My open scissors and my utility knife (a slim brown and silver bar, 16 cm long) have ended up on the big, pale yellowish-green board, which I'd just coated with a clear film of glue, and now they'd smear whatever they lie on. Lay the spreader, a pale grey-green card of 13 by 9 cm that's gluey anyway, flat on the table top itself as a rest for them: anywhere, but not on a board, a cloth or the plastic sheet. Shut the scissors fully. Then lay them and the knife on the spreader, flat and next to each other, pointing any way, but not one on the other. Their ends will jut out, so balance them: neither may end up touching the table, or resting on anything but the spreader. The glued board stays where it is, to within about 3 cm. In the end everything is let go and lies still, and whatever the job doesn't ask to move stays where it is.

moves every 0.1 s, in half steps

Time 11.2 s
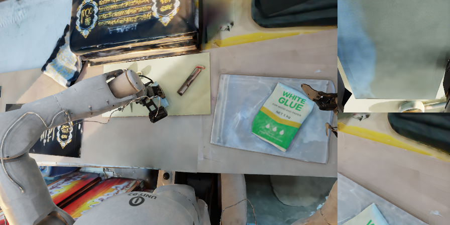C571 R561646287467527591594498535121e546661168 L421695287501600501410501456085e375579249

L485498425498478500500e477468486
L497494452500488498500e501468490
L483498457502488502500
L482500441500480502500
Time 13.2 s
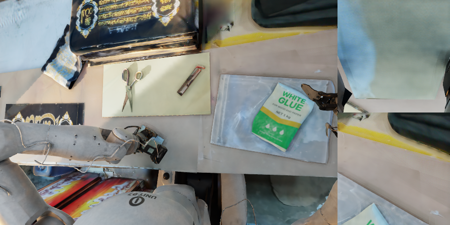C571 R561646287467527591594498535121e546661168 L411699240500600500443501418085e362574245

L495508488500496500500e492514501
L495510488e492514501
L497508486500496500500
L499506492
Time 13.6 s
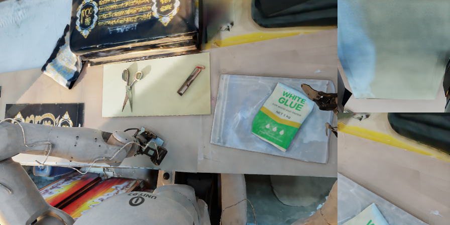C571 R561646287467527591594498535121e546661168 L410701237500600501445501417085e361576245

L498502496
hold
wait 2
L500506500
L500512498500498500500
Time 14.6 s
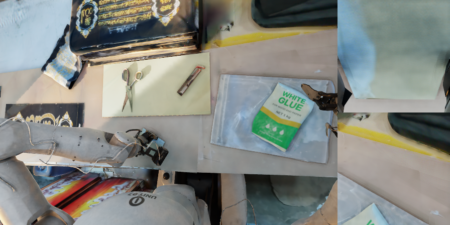C571 R561646287467527591594498535121e546661168 L411704236500600500446501416085e362579246

L498512502
L498512502
L500500500
hold
L500498500
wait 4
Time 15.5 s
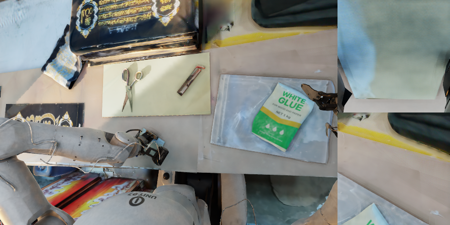C571 R561646287467527591594498535121e546661168 L410704236500600501446501416085e362579246

L500500500500500500519
L500500500500500500519
L500500500500500500513
hold
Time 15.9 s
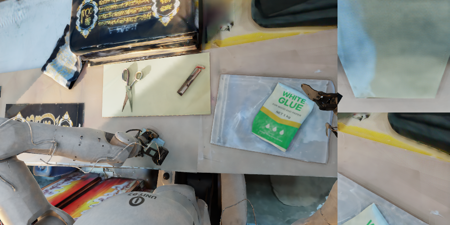C571 R561646287467527591594498535121e546661168 L410704237500600501446501416103e362579246

hold
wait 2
L500488500
L500476500
L497462510500504500500
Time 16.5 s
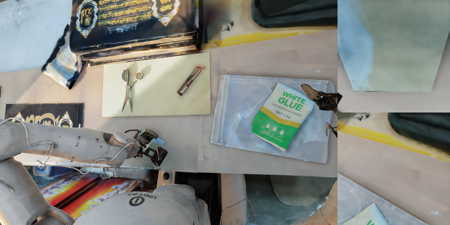C571 R561646287467527591594498535121e546661168 L410701236499600500445500416103e361576245

L497452518500508498500
L494456536502514498500
L489464549502520498500
L480482565502526498500e465492482
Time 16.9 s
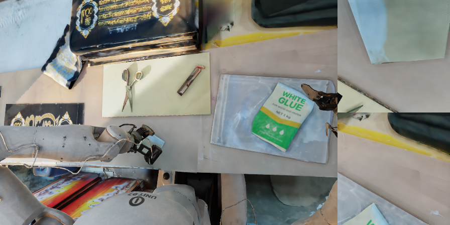C571 R561646287467527591594498535121e546661168 L408694241500600499437500423103e358570241

L471494574502528500500e463508486
L479500549502516500500
L481500549502516498500
L476502559500526500500
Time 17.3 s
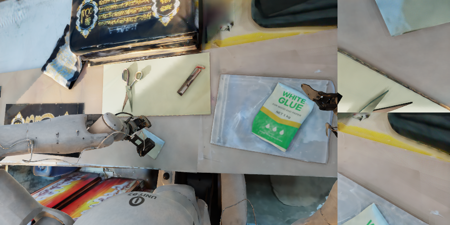C571 R561646287467527591594498535121e546661168 L404693252501600500423501436103e353571239

L474504552500518502500
L475504550500518500500
L470504560500526500500
L475502550500516502500e516490503
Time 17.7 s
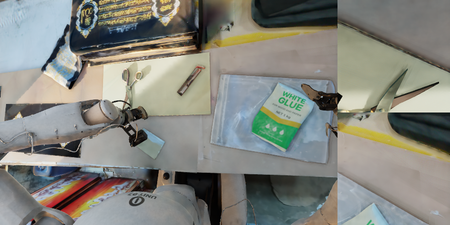C571 R561646287467527591594498535121e546661168 L399693264501600500413501451103e351572239

L475502548500518502500e524486506
L470502562502528502500
L472502552502518502500
L474502552502518500500
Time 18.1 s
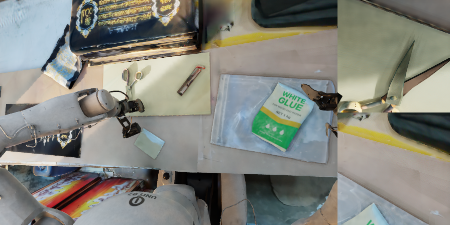C571 R561646287467527591594498535121e546661168 L395694274501600500406501467103e356570241

L470502560500528500500
L473502550500518502500
L475502548502516502500
L475504550500522502500
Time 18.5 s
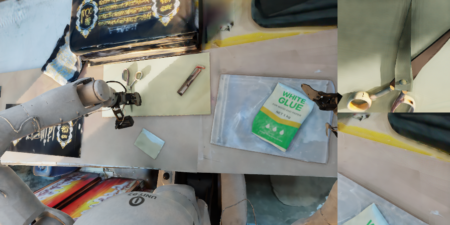C571 R561646287467527591594498535121e546661168 L391694284501600500401501483103e359571242

L473504550500520502500
L482502529502512502500
L484502523502508502500
L486502525500510500500
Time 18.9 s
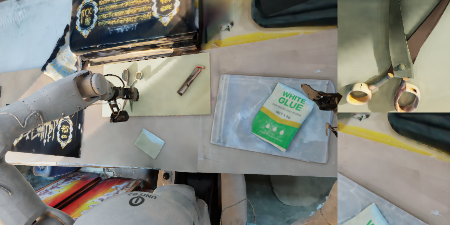C571 R561646287467527591594498535121e546661168 L388694291501600500400501493103e361572244

L484502527500510500500
L485502521500508502500
L489502517500506502500
L491502515500506502500
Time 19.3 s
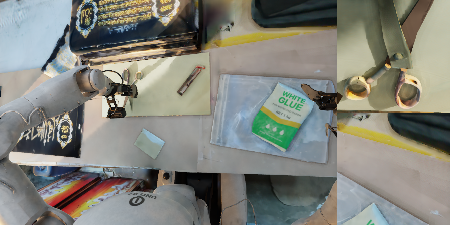C571 R561646287467527591594498535121e546661168 L386694295501600500400501499103e363574245

L489502513500506502500
L489502513500506500500
L489502513
L491502509
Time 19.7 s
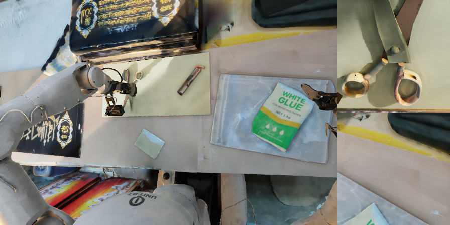C571 R561646287467527591594498535121e546661168 L385694297501600500400501502103e363574245

L494502504
L496502502
L496502502
L496500502
L496500500
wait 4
L500506502500502500460
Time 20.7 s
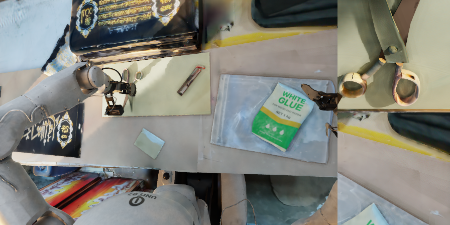C571 R561646287467527591594498535121e546661168 L385694297501600500400501503103e363575245

L500510502500502500460
L502512500500502500463
L502512502502502500481
L502514502500500500492
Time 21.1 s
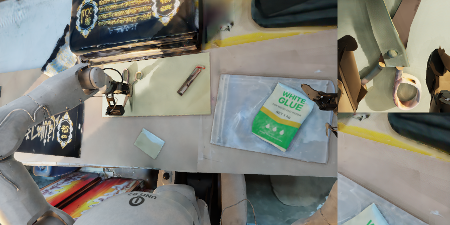C571 R561646287467527591594498535121e546661168 L385696297501600500400501504055e364576246

L504512502
L506510500
L506512500
L508510503
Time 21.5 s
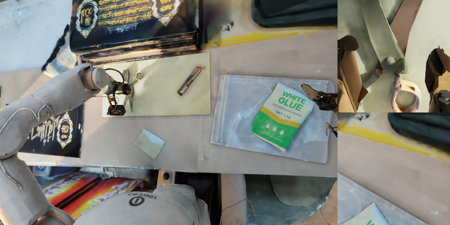C571 R561646287467527591594498535121e546661168 L384699297500600500400500504054e364578247

L508510503502502500500
L508512503
L508508501
L506508500
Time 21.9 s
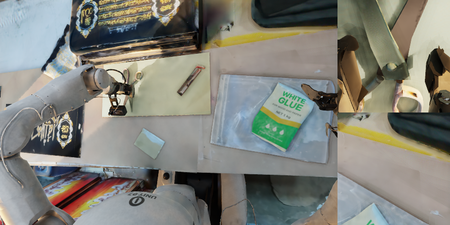C571 R561646287467527591594498535121e546661168 L384701298500600500400500504054e365579247

L506508502
L508506503
L508500503
L508500501
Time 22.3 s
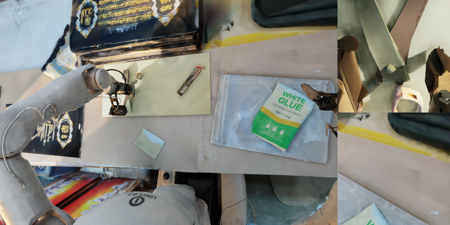C571 R561646287467527591594498535121e546661168 L384702298499600500400499504054e365580248

L508500501
L508500501
L506500500
L506500500
L504500500
hold
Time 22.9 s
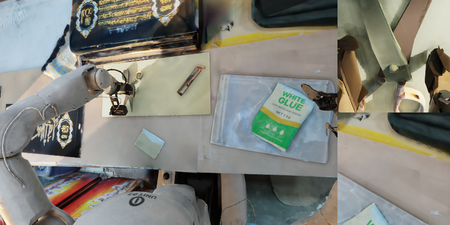C571 R561646287467527591594498535121e546661168 L385702298500600500400500504054e365580248

hold
hold
L502500500500500500460
L500500500500500500460
L496500500500500500460
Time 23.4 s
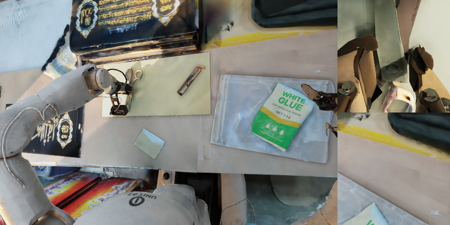C571 R561646287467527591594498535121e546661168 L386702298500600501400500505024e366580248

L496502498498500500474
L496500498498500500477
L496500500500500500477
L496500500500500500477
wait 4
L498490498
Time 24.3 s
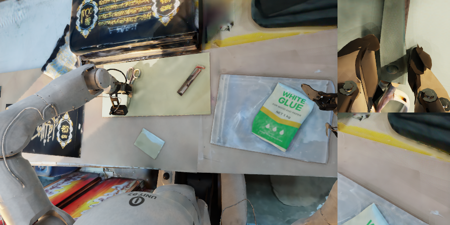C571 R561646287467527591594498535121e546661168 L385702298501600500400501505023e365579247

L500478496
L513460483500490500490
L524448470502482500490
L537454456502478498490
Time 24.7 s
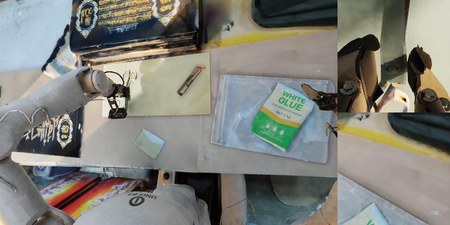C571 R561646287467527591594498535121e546661168 L386695292499600500400499495023e363574245

L547462449502476496490
L539476462500486498490
L539484460500482498490
L543490453502472498490
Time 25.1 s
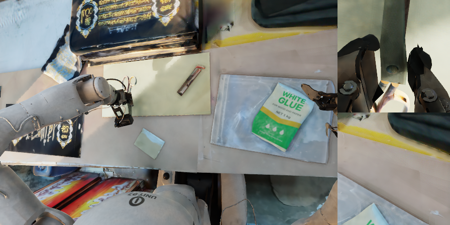C571 R561646287467527591594498535121e546661168 L392692283499600500403499478023e360569242

L541492457502480496490
L541492457502480496490
L543492449502472498490
L541494455500480498490
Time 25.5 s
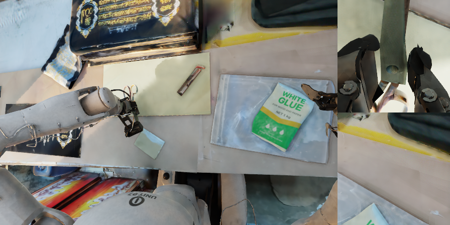C571 R561646287467527591594498535121e546661168 L398691273499600500408499460023e357569241

L539494454500480498490
L543494449502472498490e514488501
L539496454500480498490e522482501
L531496456500480500490
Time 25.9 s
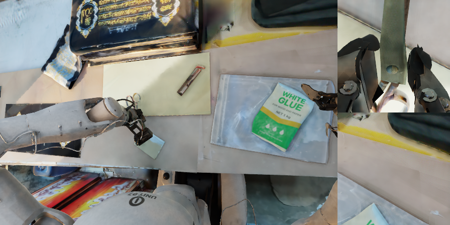C571 R561646287467527591594498535121e546661168 L405691264500600500416500446023e358568241

L532498446502472500490
L531496454500480500490
L537494456500480498490
L543494451502472498490
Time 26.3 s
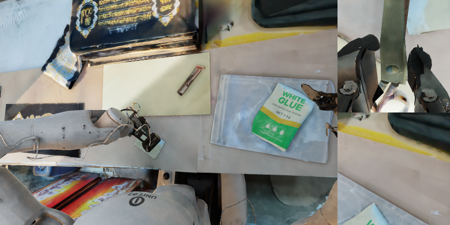C571 R561646287467527591594498535121e546661168 L410691253499600500431499428023e361567242

L537494452502482498490
L535500456502484500490
L535504456500480500490
L535506454500484498490e513520513
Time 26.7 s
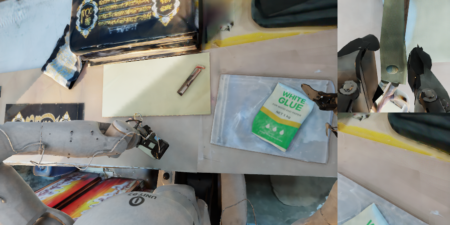C571 R561646287467527591594498535121e546661168 L415692244499600500443500418023e366568243

L522502475500492498490e501516508
L520504477498494498490
L521506481500492498490
L522508477500494498490
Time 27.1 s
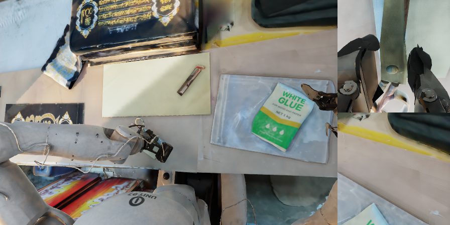C571 R561646287467527591594498535121e546661168 L418694240499600500448500414023e367571245

L517506481500496500490
L515504485500496500490
L517502487
L515502487500498498490
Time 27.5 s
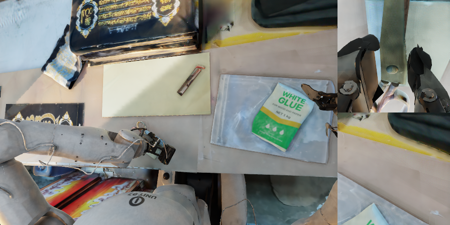C571 R561646287467527591594498535121e546661168 L419695237499600500451499413023e369573246

L515502487500496498490
L515502489
L513500493
L510498497
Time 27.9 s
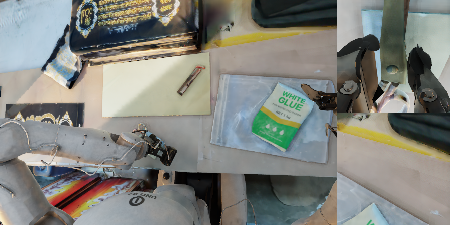C571 R561646287467527591594498535121e546661168 L420697235499600500453499412023e370574247

L508496499
L508496499
L508496499
L508496501
L506498500
